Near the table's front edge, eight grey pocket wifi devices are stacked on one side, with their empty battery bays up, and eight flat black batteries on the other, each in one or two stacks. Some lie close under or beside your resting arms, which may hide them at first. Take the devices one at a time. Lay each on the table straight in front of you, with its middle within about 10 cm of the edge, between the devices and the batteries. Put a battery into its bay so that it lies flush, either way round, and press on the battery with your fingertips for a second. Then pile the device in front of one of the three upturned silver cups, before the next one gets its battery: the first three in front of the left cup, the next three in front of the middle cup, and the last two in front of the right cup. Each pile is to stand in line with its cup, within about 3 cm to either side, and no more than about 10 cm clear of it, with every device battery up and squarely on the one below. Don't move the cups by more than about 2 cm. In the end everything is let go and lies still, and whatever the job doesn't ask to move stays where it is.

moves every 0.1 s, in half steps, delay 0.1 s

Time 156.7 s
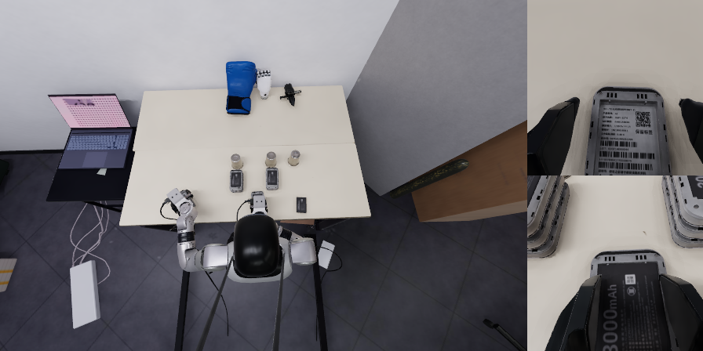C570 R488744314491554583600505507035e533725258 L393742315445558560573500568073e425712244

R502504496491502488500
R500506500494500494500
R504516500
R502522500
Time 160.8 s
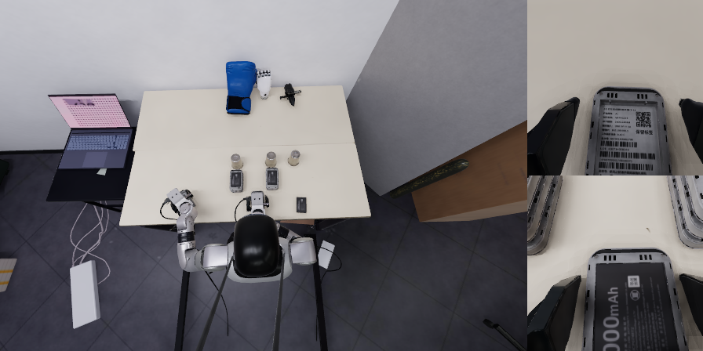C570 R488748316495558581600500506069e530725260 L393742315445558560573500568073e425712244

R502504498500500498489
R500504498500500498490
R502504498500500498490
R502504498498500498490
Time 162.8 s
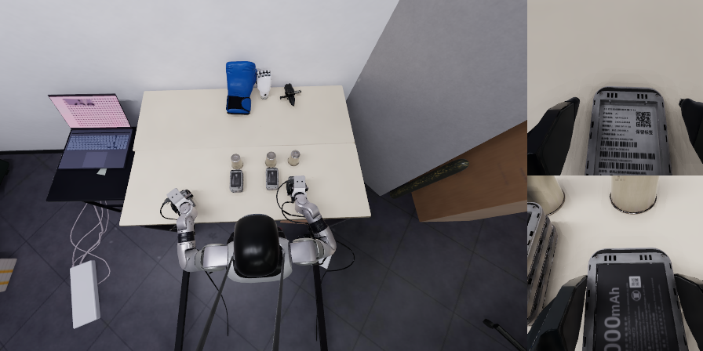C570 R533742336494559580600501506063e558714260 L393742315445558560573500568073e425712244

R513516533
R509498520
R507486512506504500490
R508486510
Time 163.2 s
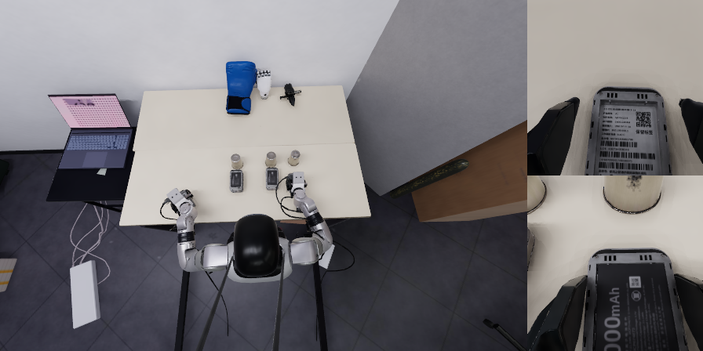C570 R534748341496561579600500506063e555715265 L393742315445558560573500568073e425712244

R508486510
R508486508
R508488508
R506488508
R504490506
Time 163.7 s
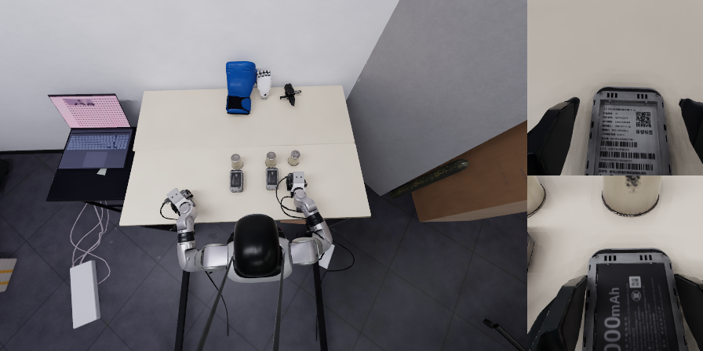C570 R534747341496560580600500505063e555715265 L393742315445558560573500568073e425712244

R502494504
hold
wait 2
R503500524
R506504548
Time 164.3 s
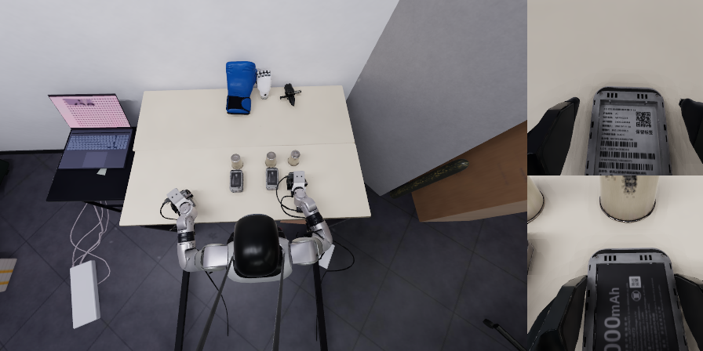C570 R534746342496559581600500504063e555715266 L393742315445558560573500568073e425712244

R506514536
R502526506494500500490
R498524492494500500490 L502524500500508502500
R496520492 L504548500500514504500
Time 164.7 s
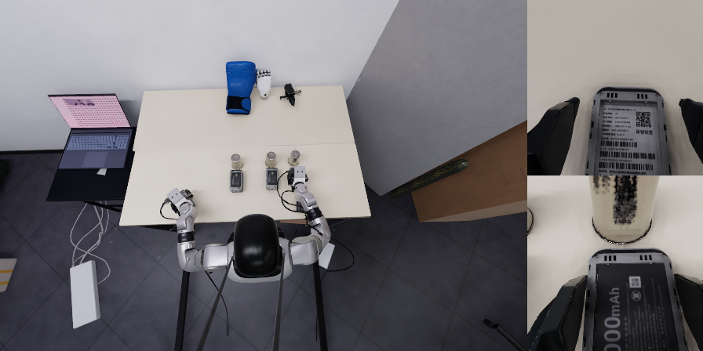C570 R536746348497558581600500503063e554714270 L393743315445558560574500567073e425712244

R496518494 L502542498500510504500
R496514496 L500522500
R496510496498498500514 L500504500
R496508496498498500511
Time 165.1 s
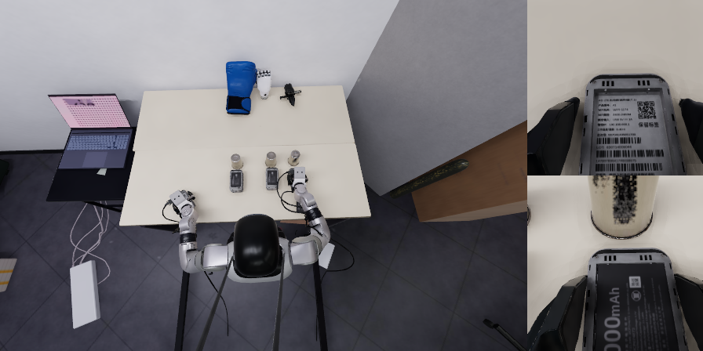C570 R536748348498559581600500503064e554714270 L394748315447557563577501564073e426713243

R496508496496498500507 L502500500498502500480
R496510494 L500500500498502500479
R496510494 L500502498498500500488
R498506496 L500502498500500500490
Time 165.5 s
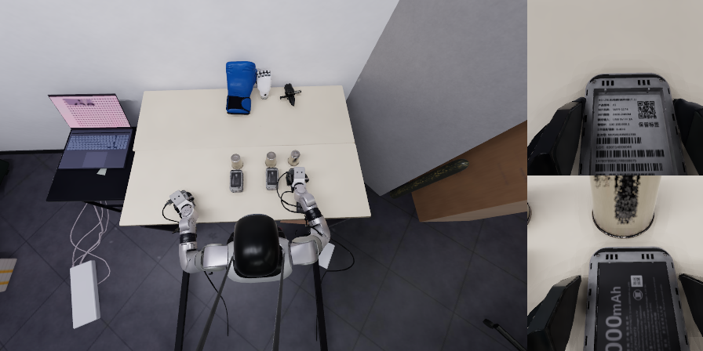C570 R535748347497559581600500504073e554714270 L394748315448557563577501563063e426713243

R498504498 L500500500500500500490
R498504498 L500500500500500500490
R500482498 L500474500
R500460500 L502448500
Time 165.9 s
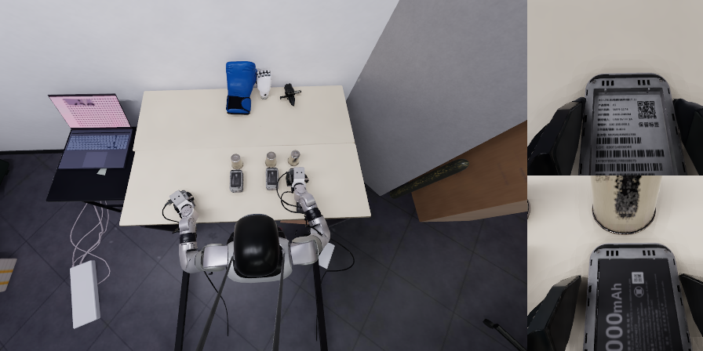C570 R535749347497560580600499504073e554714269 L394748315447557563577501563063e426712242

R503452474502500502488 L549452484500514500490
R508458448504502502488 L594472466502528498490
R512468408504502502493 L635486472502540498490
R515470389 L654484493506544498490
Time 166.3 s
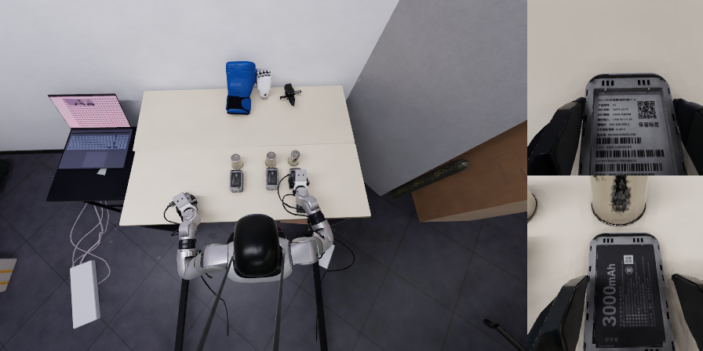C570 R537744340498561579600499503062e557714263 L403743310454559566583503555063e426711237

R516474377508502500500 L664488503504546498490
R513478380510502502500 L662494499502544500490
R510486418512502501500 L664498497500544500490
R508494454512500501500 L666500497500546498490
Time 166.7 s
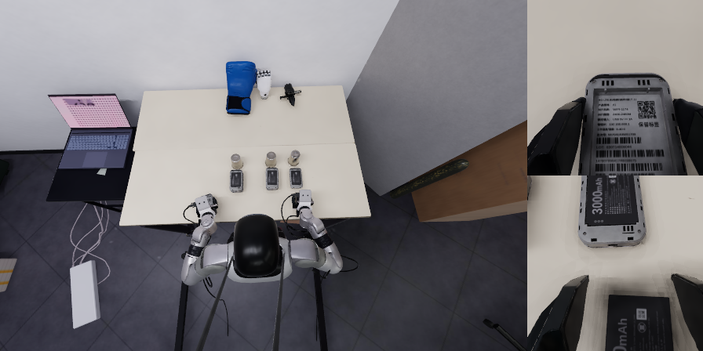C570 R540745316499563578600500501061e562711243 L431741309474558577595500531063e430713233

R503496486510500500500 L666498497500540498490
R498498494 L664500495500532500490
R496496500 L664502497500520500490
L664504497500510502490
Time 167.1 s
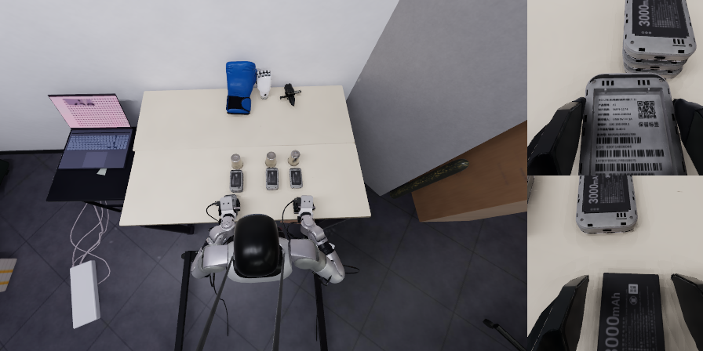C570 R541744313500559581600500500061e562709236 L459741310492558581599499510063e437719238

R498500496e496502496 L606506495498504504490e575526531
R498500496e496502496 L550506490498504504490e525508517
Re498500496 L512504493e492498510
Re500500500 L514498497e487498513
